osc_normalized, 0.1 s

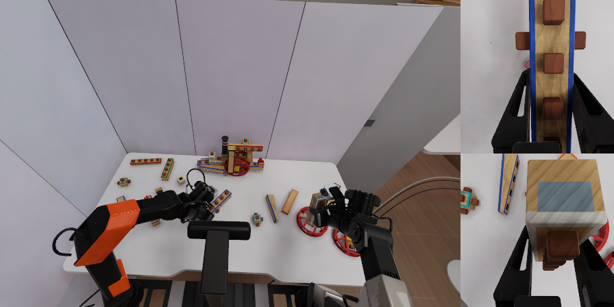R 240 -332 193, 68 18 -71, 25 -97 0, 31. L 254 60 94, 37 -31 -88, -63 -78 1, 31. Camera -100 -13 808, 70 -1 -72, 3 -100 4

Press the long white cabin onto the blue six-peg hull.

[0.000, 0.000, 0.000, 0.000, 0.000, 0.000, 1.00, -0.032, -0.082, 0.007, 0.011, 0.002, -0.079, 1.00]
